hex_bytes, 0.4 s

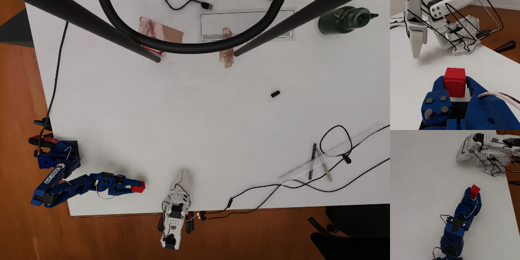R -207 713 -399, 82 41 -40, -51 20 -84, 31. Camera 767, 0 97 -25, 100 0 0

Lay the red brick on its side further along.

78F8958677C99A26AAFFF
